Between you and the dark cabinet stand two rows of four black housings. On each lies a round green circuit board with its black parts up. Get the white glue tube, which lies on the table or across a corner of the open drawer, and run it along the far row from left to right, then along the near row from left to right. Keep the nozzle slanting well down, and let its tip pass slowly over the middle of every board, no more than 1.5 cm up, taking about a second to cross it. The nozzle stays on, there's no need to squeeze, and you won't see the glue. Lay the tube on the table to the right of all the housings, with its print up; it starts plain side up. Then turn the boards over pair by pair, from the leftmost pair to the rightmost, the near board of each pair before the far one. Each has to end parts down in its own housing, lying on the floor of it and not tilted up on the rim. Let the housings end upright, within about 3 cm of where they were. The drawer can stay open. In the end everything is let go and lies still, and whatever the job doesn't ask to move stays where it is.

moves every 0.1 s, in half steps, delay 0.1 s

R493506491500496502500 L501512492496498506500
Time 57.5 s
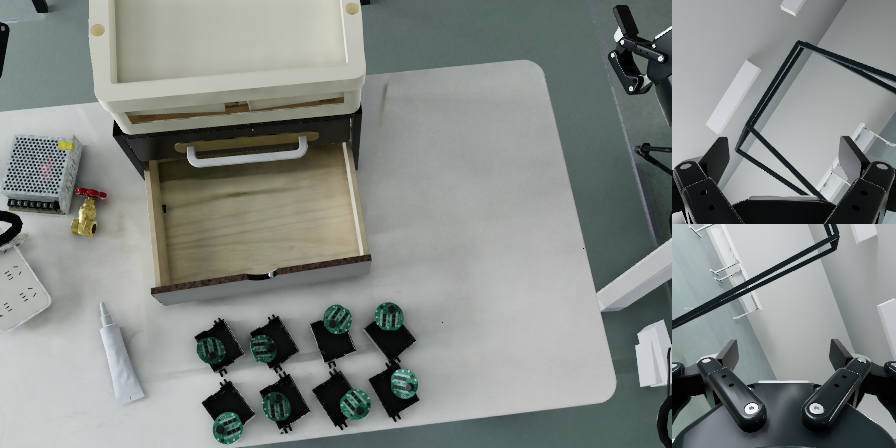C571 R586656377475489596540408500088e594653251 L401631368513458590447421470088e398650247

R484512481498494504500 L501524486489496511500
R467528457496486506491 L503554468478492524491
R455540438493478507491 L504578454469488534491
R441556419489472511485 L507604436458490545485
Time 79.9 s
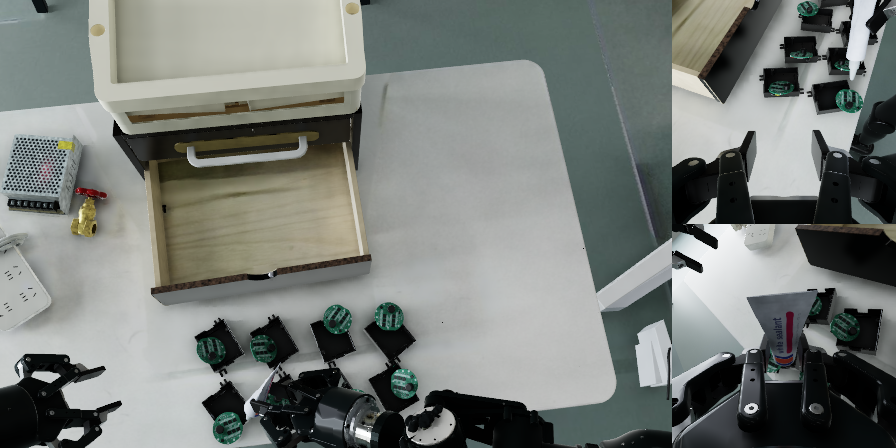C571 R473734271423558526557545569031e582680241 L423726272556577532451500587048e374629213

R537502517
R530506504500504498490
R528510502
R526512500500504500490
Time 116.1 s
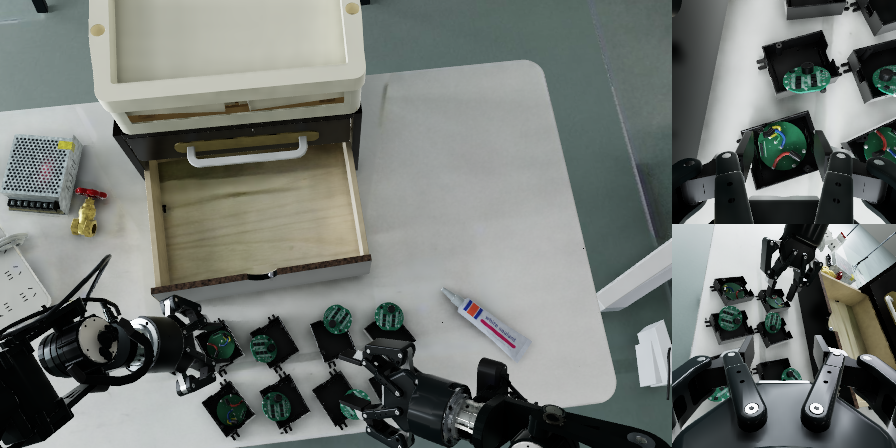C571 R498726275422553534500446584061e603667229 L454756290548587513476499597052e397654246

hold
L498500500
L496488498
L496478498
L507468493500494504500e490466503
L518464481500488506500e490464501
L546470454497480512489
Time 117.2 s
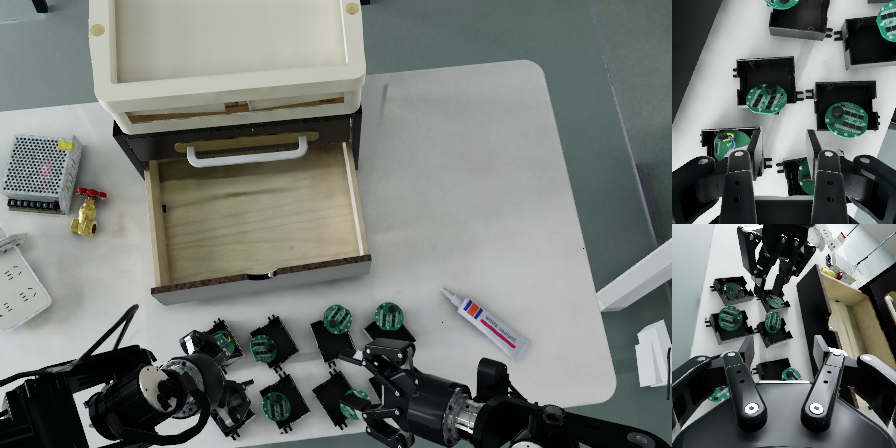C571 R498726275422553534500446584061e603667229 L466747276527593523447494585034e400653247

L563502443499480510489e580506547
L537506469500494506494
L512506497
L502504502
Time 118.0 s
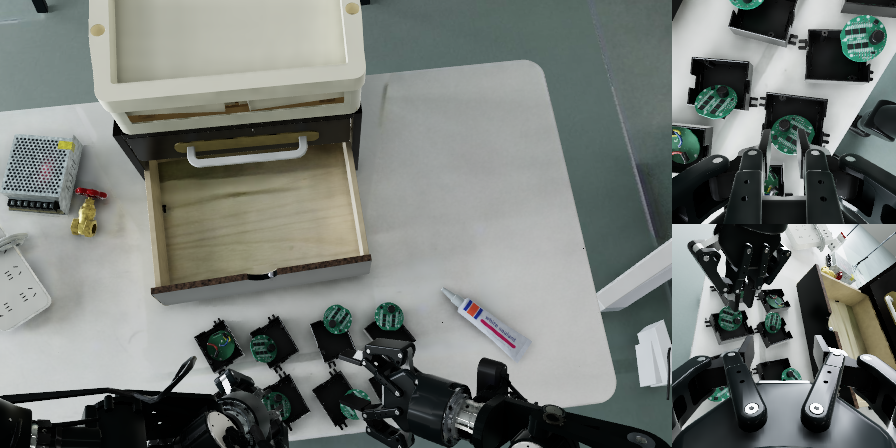C571 R498726275422553534500446584061e603667229 L474749268520595525441492580024e410655253

hold
hold
hold
L491502509498502504488
L482504519495506508488
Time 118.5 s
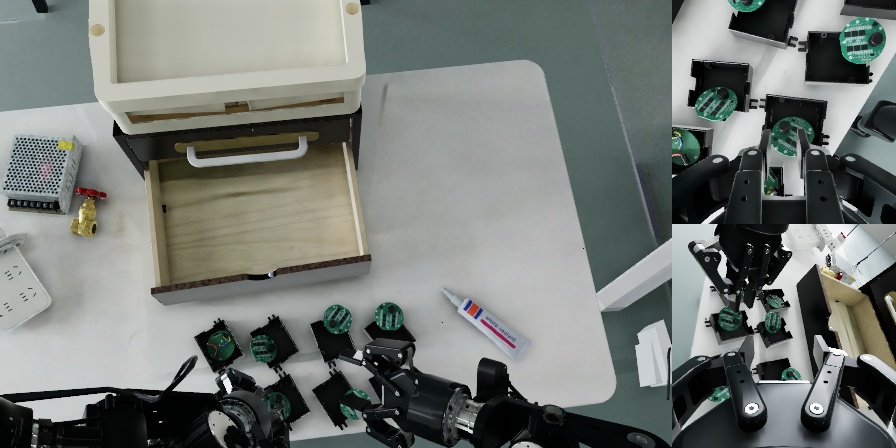C571 R498726275422553534500446584061e603667229 L474749269520595524441492581020e411653254

L458506547489516517480e526442524
L440508567482524523486e544426532
L428506592484526527500
L429508586482526527500
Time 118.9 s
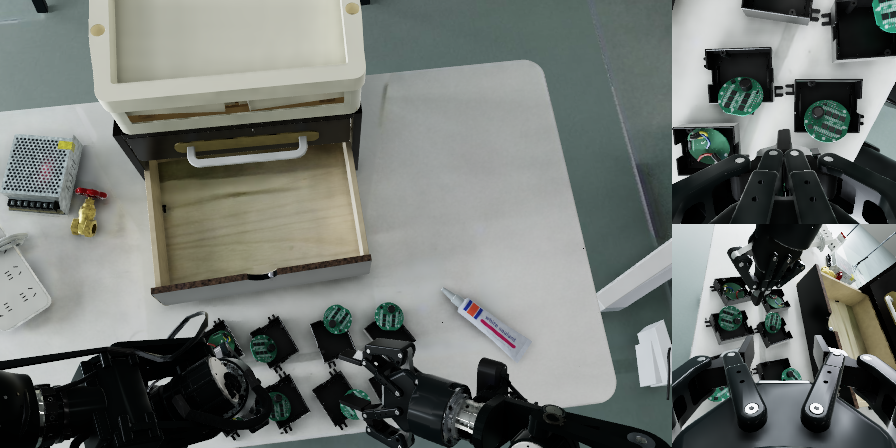C571 R498726275422553534500446584061e603667229 L463751279509599509456496590000e417645258

L447516564486518519500
L466522543491510513500e565496511
L487528517496506506500e552506506
L495526512
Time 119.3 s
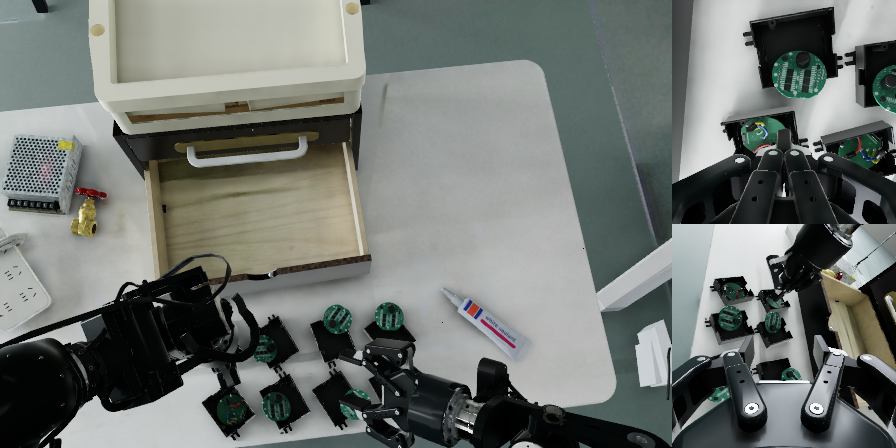C571 R498726275422553534500446584061e603667229 L456755288500600501465499593000e427643260

L500522500
L498518496
L498512498
L496512498
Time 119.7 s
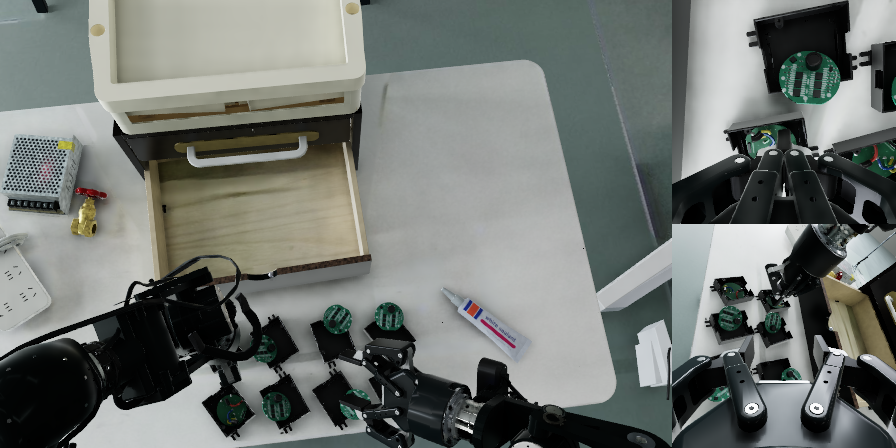C571 R498726275422553534500446584061e603667229 L456759288500600501465499594000e430645260

L498508498
L498506498e514498501
L498504498e514496501
hold
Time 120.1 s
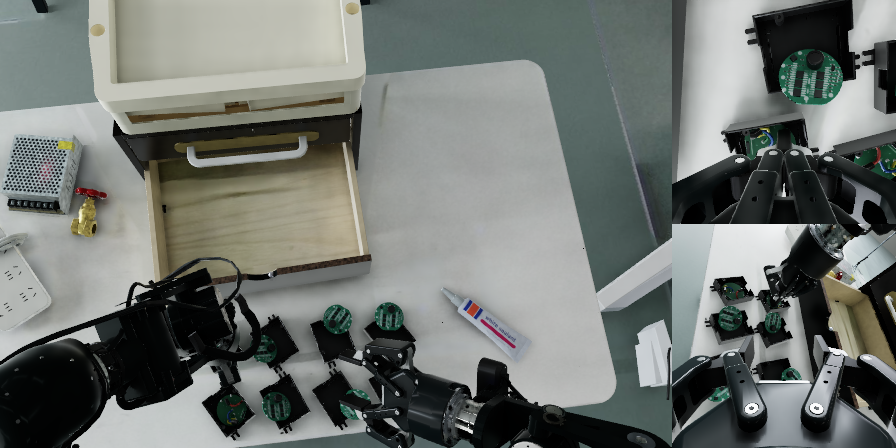C571 R498726275422553534500446584061e603667229 L456759288500600501465499593000e431645260

hold
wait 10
L498494498
L498488498
L498470500
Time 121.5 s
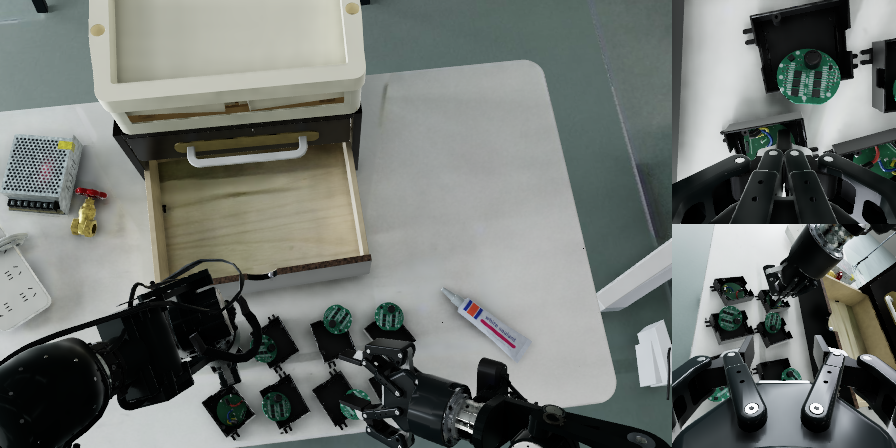C571 R498726275422553534500446584061e603667229 L456759287500600500465500594000e431643261

L498456504
L504454498502496498500
L511460491504494496500
L531472468513488489514e480462498
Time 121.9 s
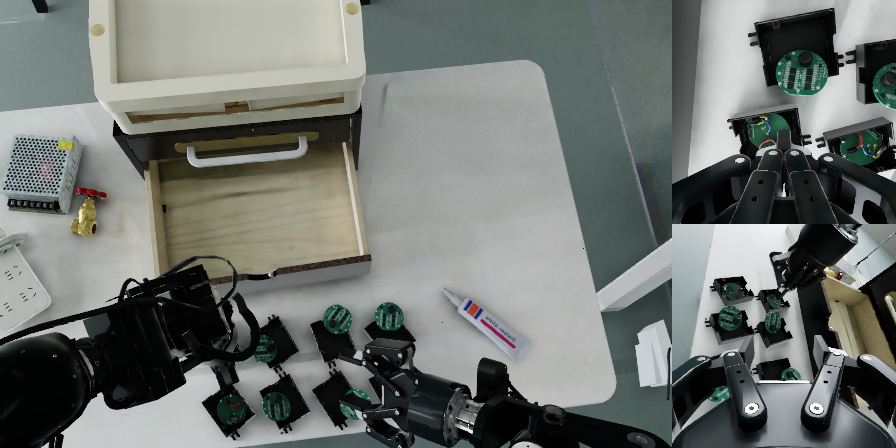C571 R498726275422553534500446584061e603667229 L457751286501600502463499593000e428637261

L548480450519480484508e474472496
L558486425520476478512
L569486419522474474506
L554498426514478479512
